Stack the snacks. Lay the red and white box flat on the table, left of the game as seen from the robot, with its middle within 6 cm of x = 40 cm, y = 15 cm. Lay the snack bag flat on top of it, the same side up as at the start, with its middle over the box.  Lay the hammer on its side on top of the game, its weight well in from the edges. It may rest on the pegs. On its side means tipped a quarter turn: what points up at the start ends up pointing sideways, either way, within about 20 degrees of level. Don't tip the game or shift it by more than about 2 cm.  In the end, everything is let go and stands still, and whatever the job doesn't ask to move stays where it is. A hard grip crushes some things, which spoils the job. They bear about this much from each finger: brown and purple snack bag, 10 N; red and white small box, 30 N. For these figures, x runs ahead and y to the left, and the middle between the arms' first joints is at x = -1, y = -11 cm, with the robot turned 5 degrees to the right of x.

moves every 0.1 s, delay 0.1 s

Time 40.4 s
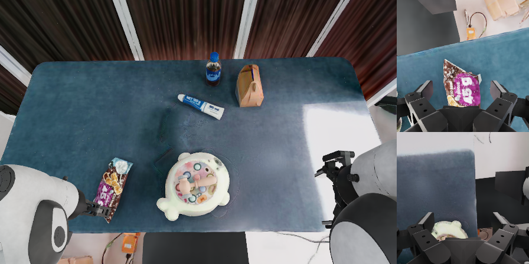C566 R559616265499600500493500400085e554530147 L420661265499600500402499520085e442523181

L499480497
L499495499
L500504499
L500502500
hold
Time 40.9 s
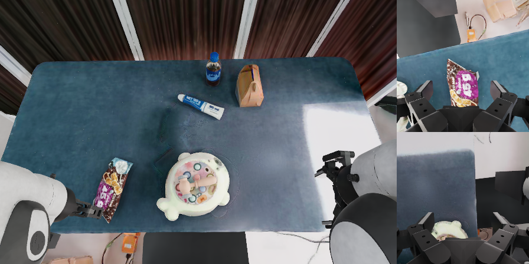C566 R559616265499600500493500400085e554530147 L420654264500600499402500520085e442525169

hold
hold
hold
hold
hold
hold
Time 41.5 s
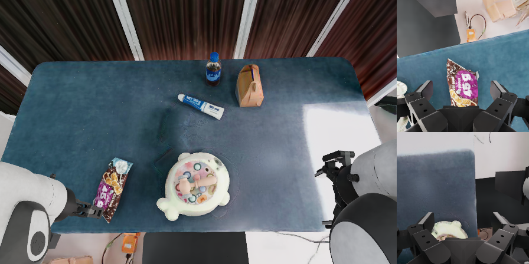C566 R559616265499600500493500400085e554530147 L420654264500600500402500520085e443525169

hold
hold
hold
hold
hold
